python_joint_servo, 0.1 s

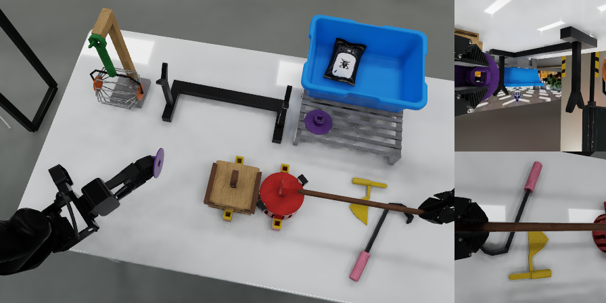R joints -68 -63 97 -69 -26 -4 69, 410 -374 99, -15 42 -89, 99 0 -17, 13. L joints -33 62 -95 -78 145 3 -61, 412 257 100, 76 -65 0, 0 0 100, 26. Camera 142 22 896, 39 7 -92, 18 -98 0
right.servo_j([-1.189, -1.108, 1.693, -1.203, -0.454, -0.061, 1.208])
right.gripper.move(0.013)
left.servo_j([-0.571, 1.076, -1.663, -1.361, 2.538, 0.055, -1.067])
left.gripper.move(0.026)

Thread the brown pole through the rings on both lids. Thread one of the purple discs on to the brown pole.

right.servo_j([-1.192, -1.102, 1.693, -1.235, -0.465, -0.020, 1.201])
right.gripper.move(0.000)
left.gripper.move(0.013)
